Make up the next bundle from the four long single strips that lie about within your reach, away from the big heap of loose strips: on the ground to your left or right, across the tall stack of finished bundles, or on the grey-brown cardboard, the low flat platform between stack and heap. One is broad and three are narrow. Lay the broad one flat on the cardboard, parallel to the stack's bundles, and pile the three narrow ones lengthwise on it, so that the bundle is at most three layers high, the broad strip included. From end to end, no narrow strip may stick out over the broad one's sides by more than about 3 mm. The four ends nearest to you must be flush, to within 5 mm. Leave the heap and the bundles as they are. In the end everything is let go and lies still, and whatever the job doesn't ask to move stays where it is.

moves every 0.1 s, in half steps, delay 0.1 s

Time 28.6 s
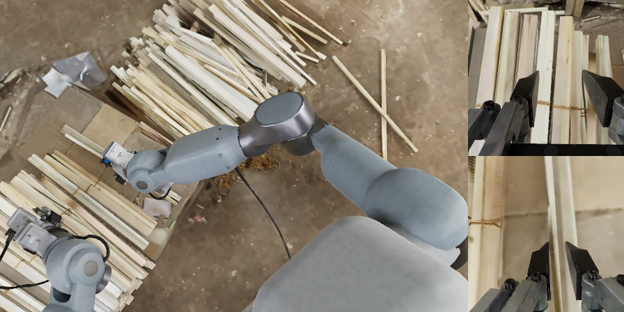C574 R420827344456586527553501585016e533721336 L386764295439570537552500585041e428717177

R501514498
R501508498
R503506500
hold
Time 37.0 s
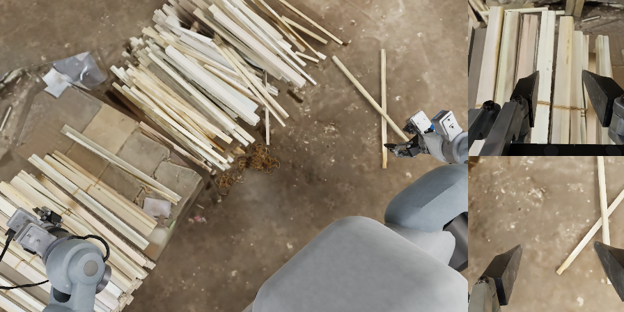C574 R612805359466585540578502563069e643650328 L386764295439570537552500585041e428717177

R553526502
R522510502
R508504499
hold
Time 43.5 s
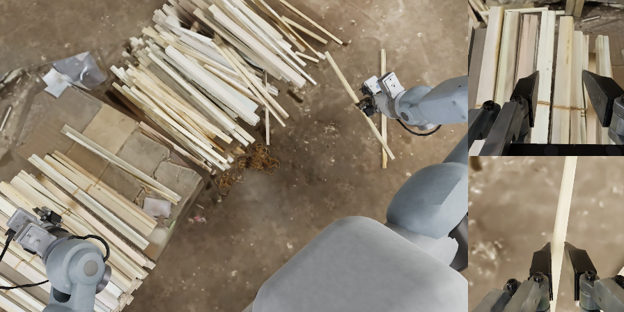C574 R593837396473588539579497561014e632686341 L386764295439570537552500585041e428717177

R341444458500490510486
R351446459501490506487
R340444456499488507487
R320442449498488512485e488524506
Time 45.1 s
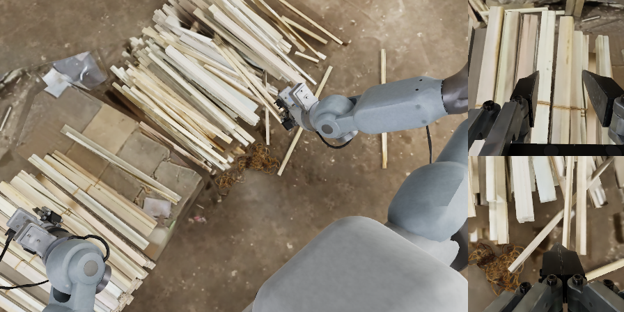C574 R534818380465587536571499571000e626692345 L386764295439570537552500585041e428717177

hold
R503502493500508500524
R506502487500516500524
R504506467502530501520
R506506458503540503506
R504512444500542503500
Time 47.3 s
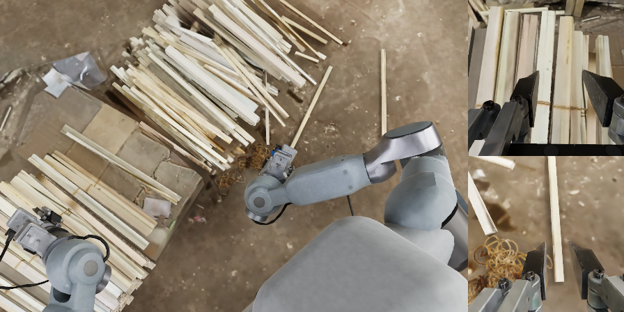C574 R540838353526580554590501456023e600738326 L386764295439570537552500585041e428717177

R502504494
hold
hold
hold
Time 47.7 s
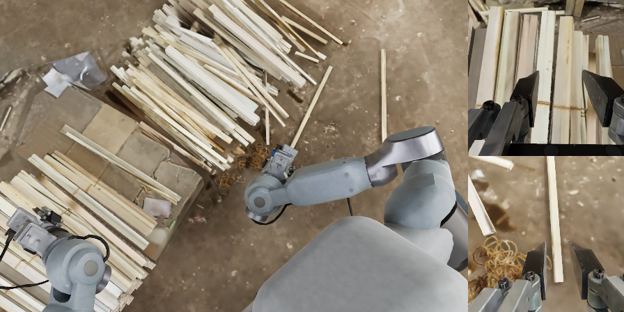C574 R540838353526580554590501456023e601739324 L386764295439570537552500585041e428717177

R502508504
R505514509
R513526519e511518465
R515536525e511524452
R522544523500502497500
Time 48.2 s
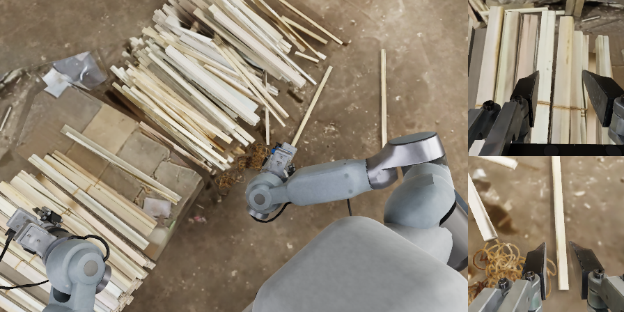C574 R540841356525580554590501457023e602741321 L386764295439570537552500585041e428717177

R523542526
R515538517e496518466
R511534509e496522458
R508530496
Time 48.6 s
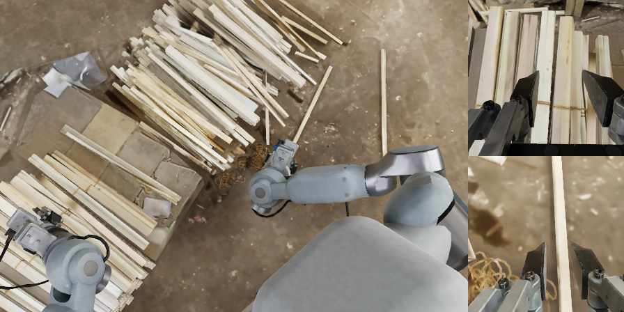C574 R542849360525580555590501457023e602744315 L386764295439570537552500585041e428717177

R509522502
R503514503
R503510500e498512470
R503506500e501512473
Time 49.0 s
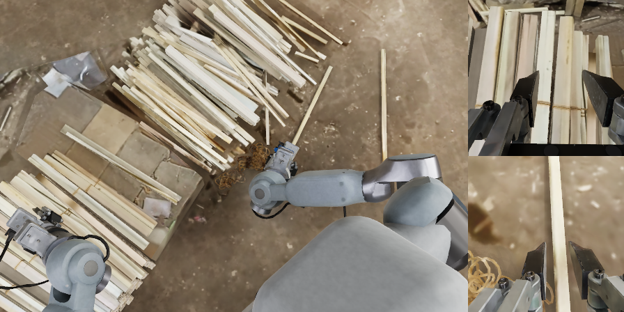C574 R543853360526580555590500457023e601746312 L386764295439570537552500585041e428717177

R507504495
R504500501
hold
hold
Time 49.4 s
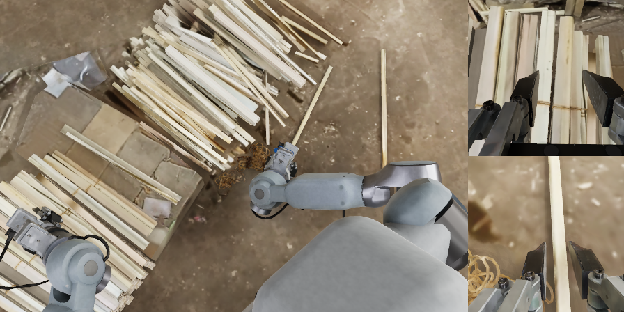C574 R543854360526580554590500456023e601747309 L386764295439570537552500585041e428717177

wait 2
R503500500500500500477
R501500498500500500477
R500500500500500500485
R500500500500500500489
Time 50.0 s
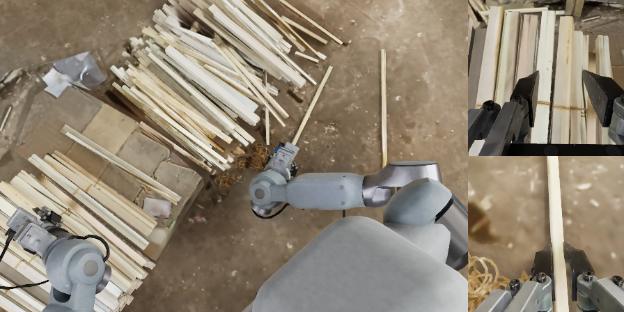C574 R544854360526580554590500456011e601747308 L386764295439570537552500585041e428717177

R500500500500500500489
R500500500500500500489
R508498496
R518498491
R538498482
R551498475e546494462
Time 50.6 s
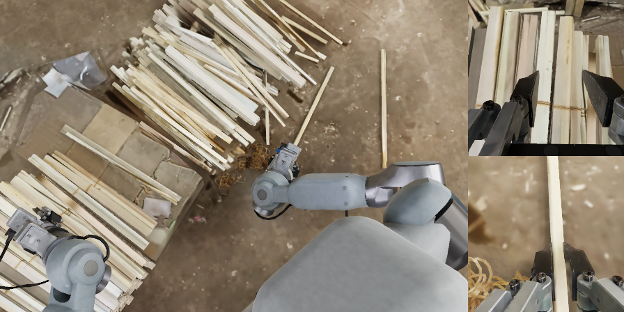C574 R546853359526580554590500456011e603747308 L386764295439570537552500585041e428717177

R553500473e548496454
R547504471
R535502479
R523498490
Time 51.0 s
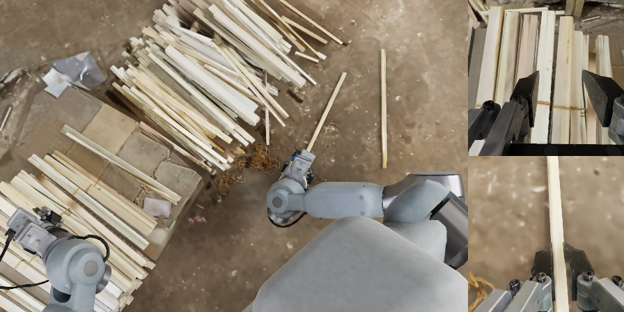C574 R555853354526580554590500456011e611745301 L386764295439570537552500585041e428717177

R518500491e515502469
R515500491e513504462
R517504485
R515502491
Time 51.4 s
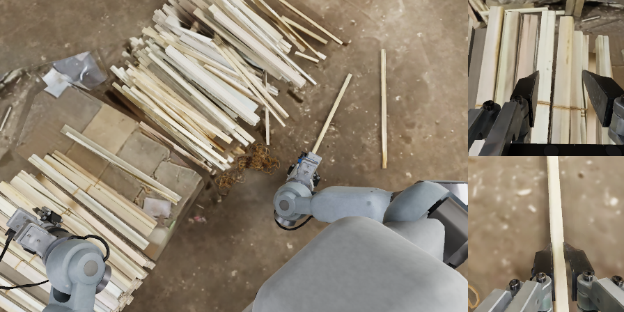C574 R559853352526580554590500456011e614745297 L386764295439570537552500585041e428717177

R512500494
R511500496e507502475
R509500495e507504469
R510502490
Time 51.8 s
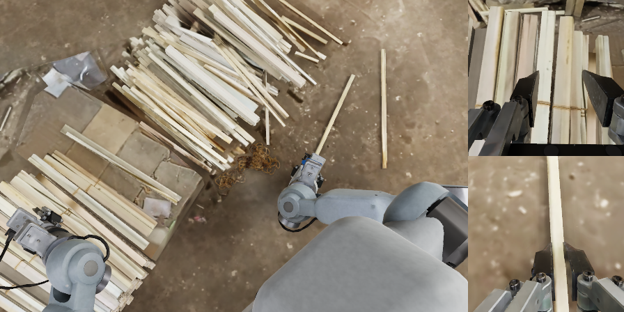C574 R562853351526580555590500457011e616744295 L386764295439570537552500585041e428717177

R507502495
hold
hold
hold
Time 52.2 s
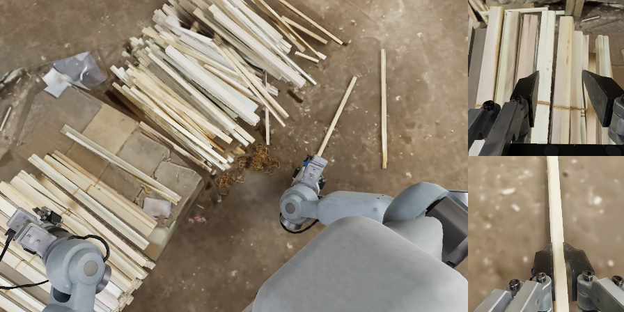C574 R563853350526580554590500456011e617745292 L386764295439570537552500585041e428717177

R499500502500500500519
R500500500500500500519
R500500500500500500517
R500500500500500500506
hold
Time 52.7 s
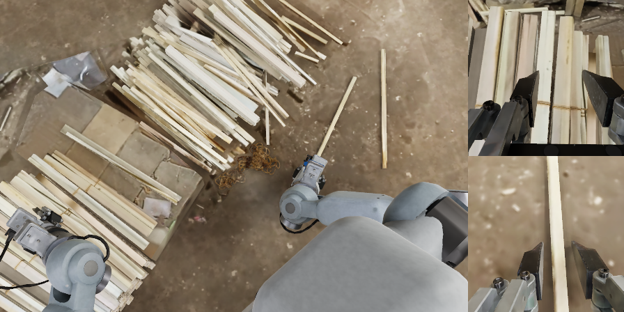C574 R563853350526580554590500456028e617744292 L386764295439570537552500585041e428717177

hold
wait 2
R500490500
R500480500
R498460496
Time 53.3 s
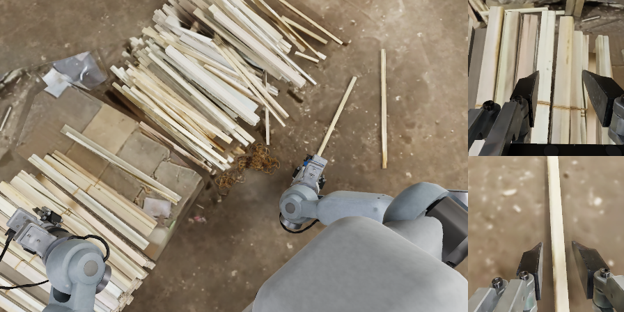C574 R562852350526580554590500456029e618744292 L386764295439570537552500585041e428717177

R496446492e519490482
R490444487e519494474
R491450480
R494470485
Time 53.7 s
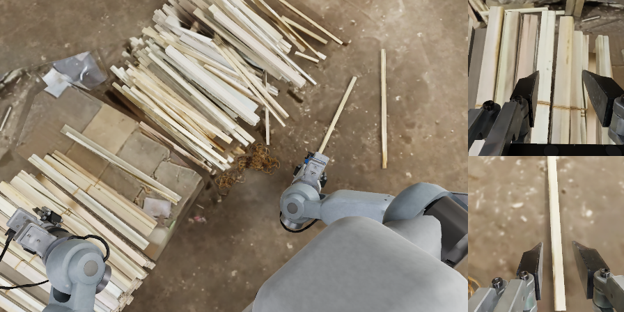C574 R562842349527580554590500456029e621743290 L386764295439570537552500585041e428717177

R497490495
hold
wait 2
R512502520
R523504539496500502500
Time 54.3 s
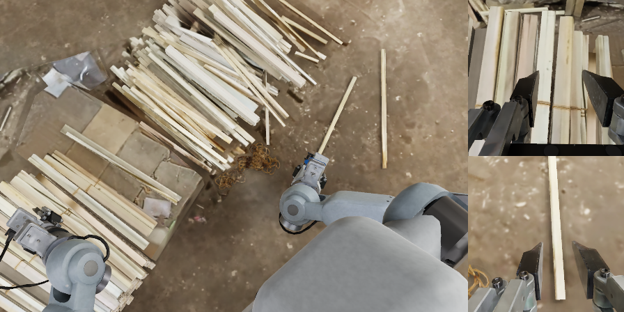C574 R561840348526580554590500456029e622742291 L386764295439570537552500585041e428717177

R541506582493500505500
R553508612491500505500
R558504619495502503500e515480535
R550502607495504503500e507486526
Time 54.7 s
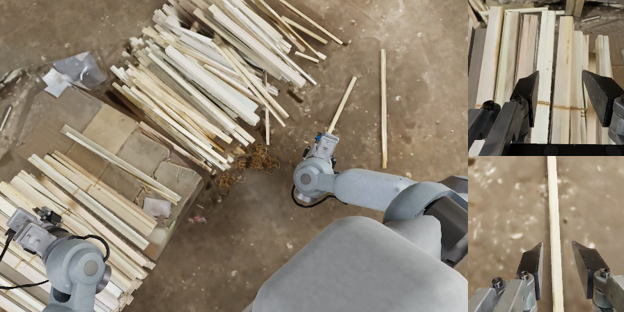C574 R569842364523584549590500457029e626737297 L386764295439570537552500585041e428717177

R535506567495504503500
R527500553
R509502520
R502500507
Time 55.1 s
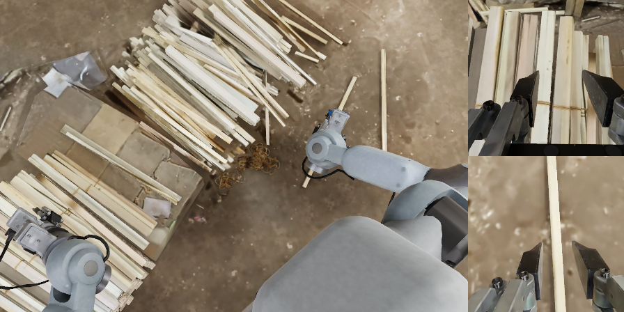C574 R576843376522586547590501456029e627736301 L386764295439570537552500585041e428717177

hold
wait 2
R499510504
R502520507
R507536511497498500500
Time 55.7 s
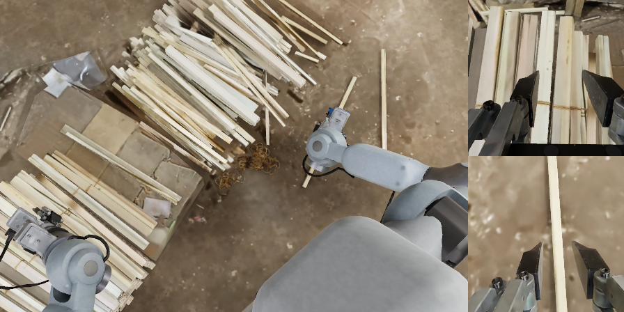C574 R576844378522585547590501456029e626736301 L386764295439570537552500585041e428717177

R508548512
R508542509
R504534501
R500522500
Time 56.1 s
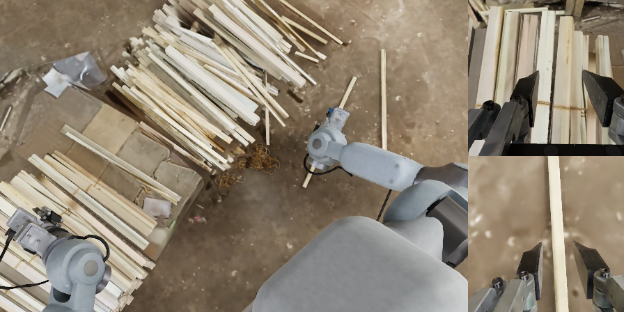C574 R577851380522586546590501456029e623738302 L386764295439570537552500585041e428717177

R501514498
R498506499
R498504499
hold
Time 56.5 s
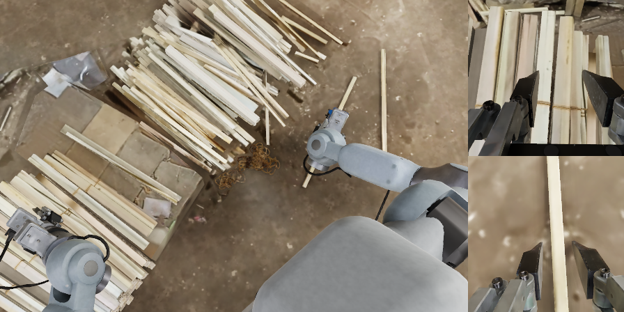C574 R577854380522586546590501456029e622739302 L386764295439570537552500585041e428717177

hold
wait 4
R500500500500500500470
R500500500500500500470
R500500500500500500480
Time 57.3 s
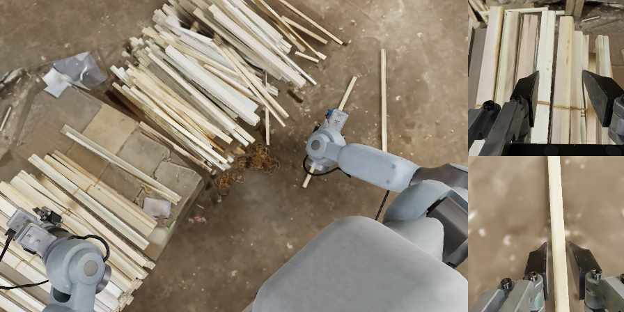C574 R577854380522586546590500456015e622739302 L386764295439570537552500585041e428717177

R500500500500500500489
R500500500500500500489
R500500500500500500489
R500492500
R500486500
R500470500
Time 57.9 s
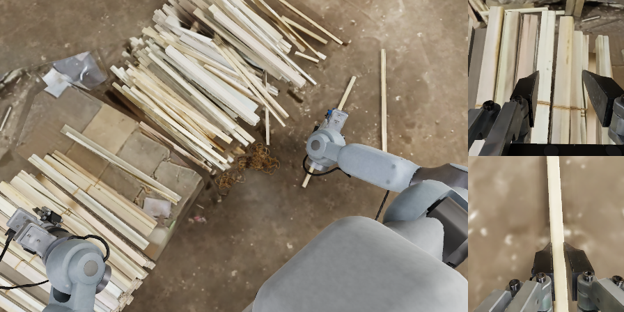C574 R577853380522586546590501457011e622739302 L386764295439570537552500585041e428717177

R503458500
R500470503
R502488501
R504500498
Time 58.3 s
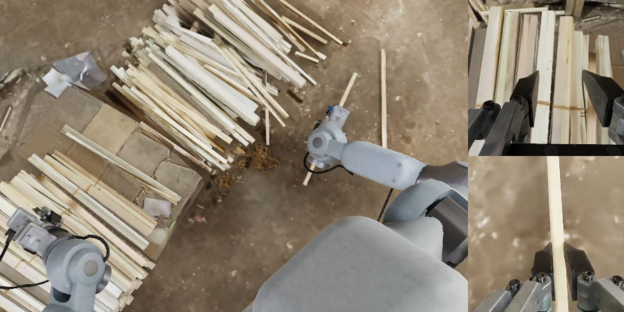C574 R576848380522586546590501457011e625737302 L386764295439570537552500585041e428717177

hold
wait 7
R500478497500498500490
R498458493500496500490
R492420488502490501490
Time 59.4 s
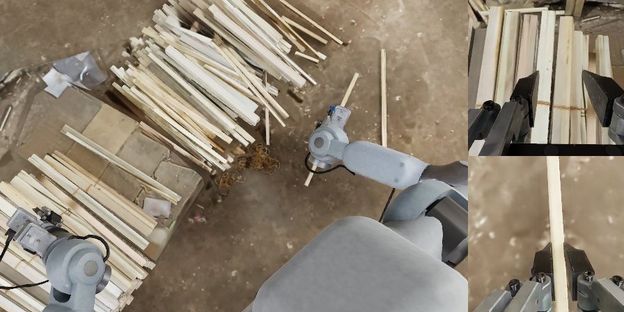C574 R577845379522586546590500457011e627735302 L386764295439570537552500585041e428717177

R485394480502488501490
R469382478502482501490
R452384474500478503490
R430396469500474503490e521472509
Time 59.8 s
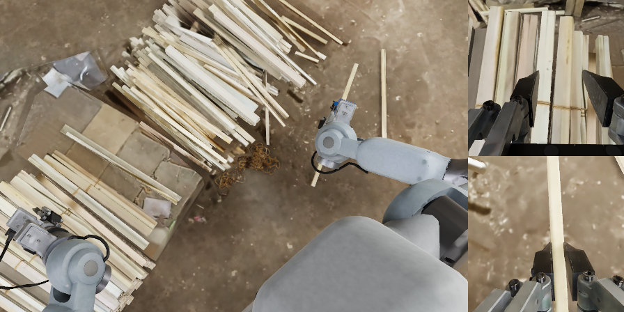C574 R575825376518586548594499466011e635726304 L386764295439570537552500585041e428717177

R411406469500472503490e504490511
R390432470500468503490
R375450476500466503490
R365474473500466503490
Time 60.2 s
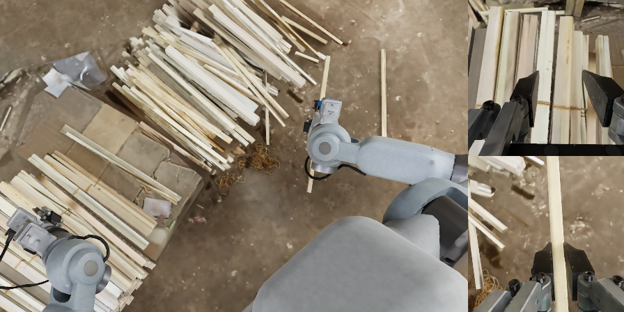C574 R558809370508586550599499486011e635725307 L386764295439570537552500585041e428717177

R361486475500466503490
R362498473500466503490
R364502480502466501490
R366504479500466500490e417554507
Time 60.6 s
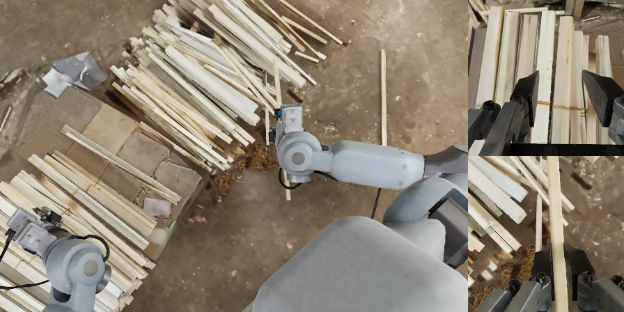C574 R531807365495586551600500510011e623734311 L386764295439570537552500585041e428717177

R364502480499468502490e414550508
R364502477500468503490
R364502480502468501490
R366504479500468500490
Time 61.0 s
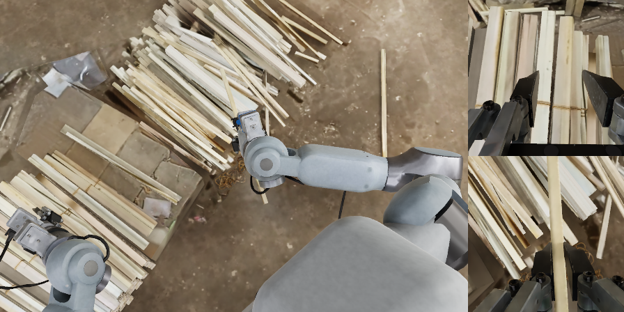C574 R505807361483586548594500533011e606743314 L386764295439570537552500585041e428717177

R364500480502468501490
R366500481502468501490e413496550
R367502477500466500490e409486558
R369500484503466500490
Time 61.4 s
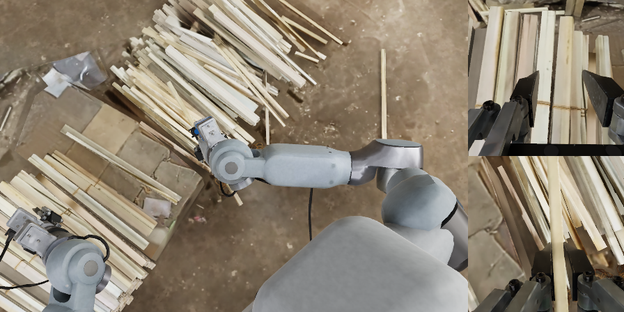C574 R475808356471586541583501556011e586744321 L386764295439570537552500585041e428717177

R367502480502466501490
R369502481500468500490e399472545
R372502484501468498490e396460549
R375506489503470500490
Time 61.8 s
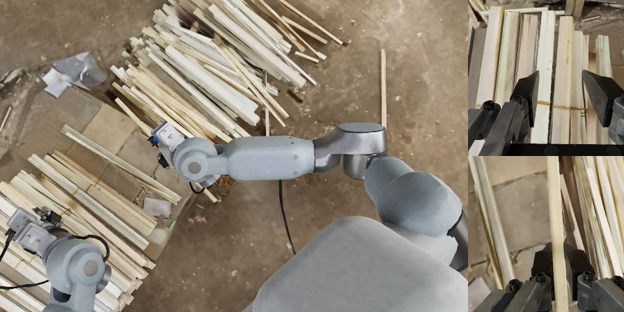C574 R448809351461586533567502574011e567741328 L386764295439570537552500585041e428717177

R381516488503472500490
R400536493501478498490
R416548499503484497490e409456514
R444556506503492497490e426458512
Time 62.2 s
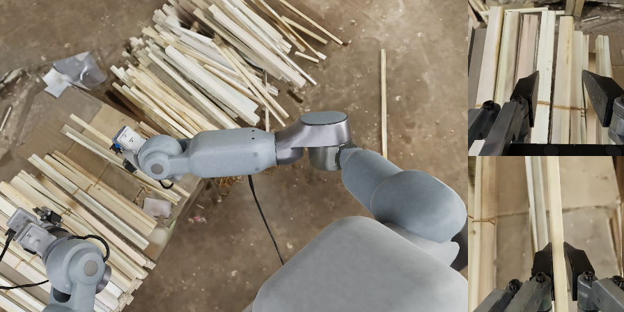C574 R428813347456586526555503583011e551735331 L386764295439570537552500585041e428717177

R460550511504496498490
R478540511
R488526506
R493510505e484480513
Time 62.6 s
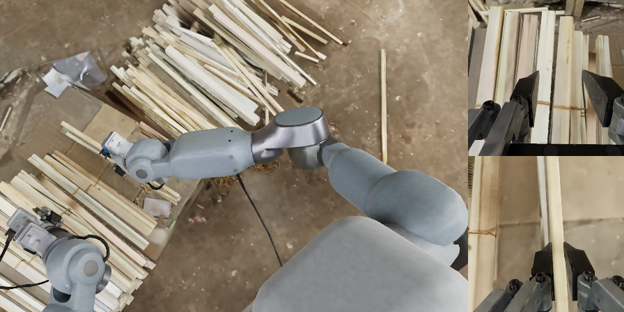C574 R421822348456586526553502585011e540730331 L386764295439570537552500585041e428717177

R496502502e490480515
R498496506
R500498503
hold
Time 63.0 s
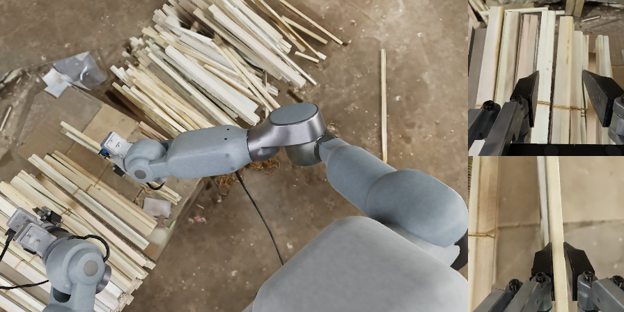C574 R420823348456586526553501585011e538728333 L386764295439570537552500585041e428717177

hold
hold
R500510500
R502516501
R503518500
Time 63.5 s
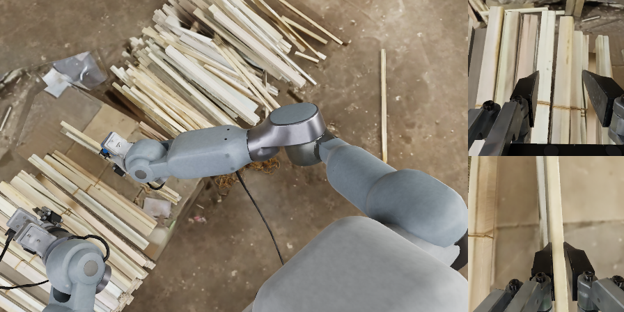C574 R420823349456586526553501585011e538728333 L386764295439570537552500585041e428717177

R501518498e488486508
R500518497e485482509
R499508504
R499508502
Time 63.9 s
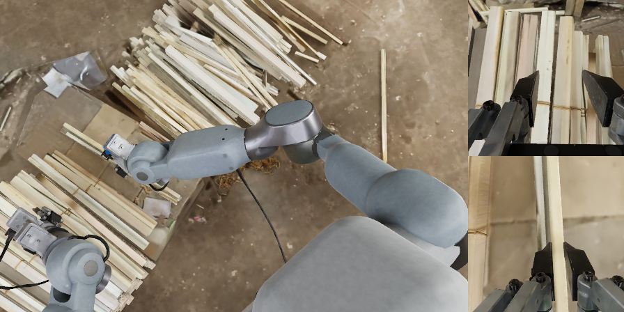C574 R421827349456586526553501585011e537727333 L386764295439570537552500585041e428717177

R497510497
R498506496
R500504497e493490505
Re493490505
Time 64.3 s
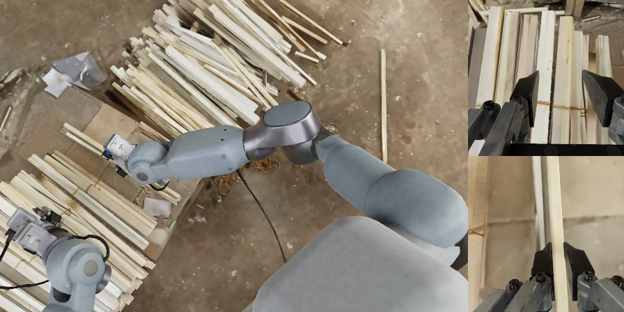C574 R421828349456586526553501585011e536726333 L386764295439570537552500585041e428717177

hold
hold
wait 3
R498500499500498500490
hold
